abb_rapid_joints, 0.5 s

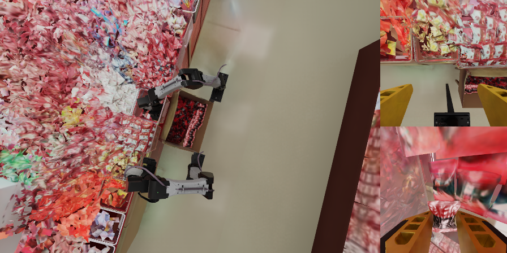R joints 34 131 101 -50 -30 41, 346 37 33, -15 51 -84, -12 -86 -50, 31. L joints 12 77 99 -83 7 11, 281 341 306, 49 -1 -87, 0 -100 1, 94. Camera 95 114 1182, 2 -7 -100, -96 -29 0
T_ROB_R: MoveAbsJ [33.9,130.8,101.5,-50.0,-30.2,41.2], vmax, fine, tool0;
T_ROB_R: g_MoveTo 31.0;
T_ROB_L: MoveAbsJ [12.2,77.3,98.7,-82.9,7.1,10.7], vmax, fine, tool0;
T_ROB_L: g_MoveTo 94.0;

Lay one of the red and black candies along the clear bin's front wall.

T_ROB_R: MoveAbsJ [33.8,130.3,100.6,-49.2,-30.0,41.0], vmax, fine, tool0;
T_ROB_R: g_MoveTo 46.0;
